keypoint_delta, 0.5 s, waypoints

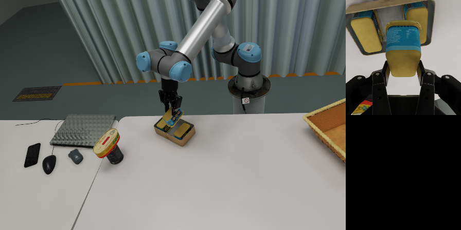R -176 795 828, -17 93 -32, 69 -12 -72, 46. Camera 954, -14 70 70, 98 20 0

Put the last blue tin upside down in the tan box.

R495524497512492480461508542
